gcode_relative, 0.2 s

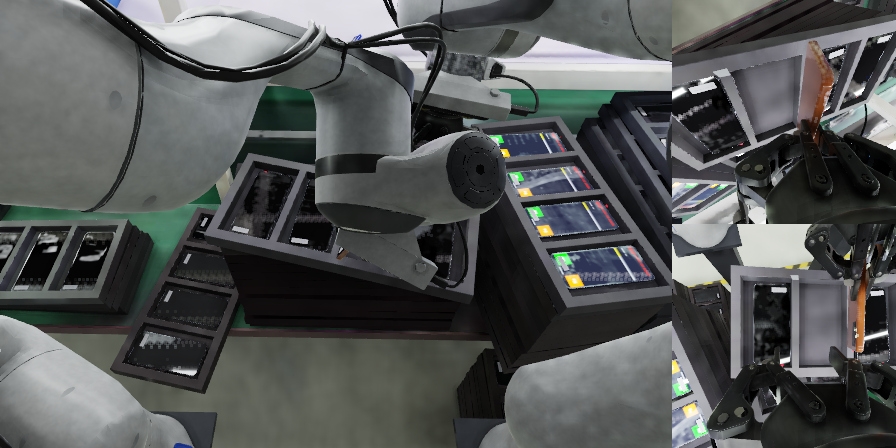R 416 -145 453, -31 14 -94, 23 97 7, 67. L 348 -47 446, 56 23 -80, 24 87 43, 10. Camera -123 -5 991, 62 1 -79, 2 -100 0

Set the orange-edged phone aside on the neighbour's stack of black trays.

T1 G91 G1 X-0.9 Y3.0 Z0.0 A0.0 B-0.1 C0.4 S66.4
T2 G91 G1 X4.0 Y20.4 Z2.7 A-0.1 B-0.3 C-1.6 S0.1
